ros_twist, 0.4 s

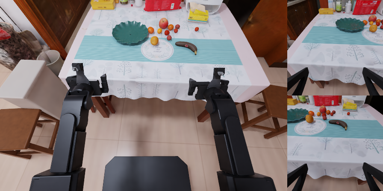R 550 -234 121, 93 0 -37, 1 -100 2, 99. L 559 235 140, 94 0 -34, 0 -100 0, 99. Base. Camera 217 23 568, 50 0 -87, 0 -100 0

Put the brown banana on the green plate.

right_twist: {linear: {x: 0.000, y: 0.000, z: 0.000}, angular: {x: 0.00, y: 0.00, z: 0.00}}
right_gripper: {position: 0.099}
left_twist: {linear: {x: 0.000, y: 0.000, z: 0.000}, angular: {x: 0.00, y: 0.00, z: 0.00}}
left_gripper: {position: 0.099}
cmd_vel: {linear: {x: 0.050, y: -0.001}, angular: {z: 0.035}}
